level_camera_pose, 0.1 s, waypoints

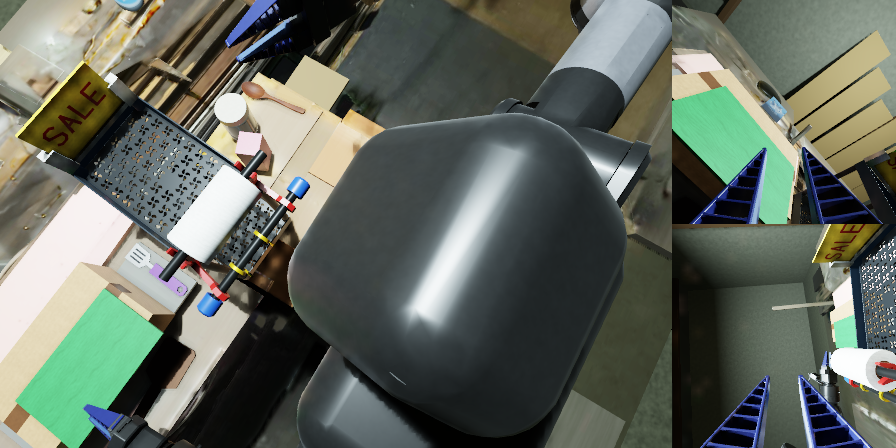R -114 416 289, -88 13 -47, 13 99 2, 31. L -405 697 -191, -91 13 40, 17 -77 62, 36. Camera 950, 0 98 18, 100 0 0
R471604322412513453513599502031 L399674202409513540517423562036

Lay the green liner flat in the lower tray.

R471604322413514453514599503031 L407694209402506519500404528036
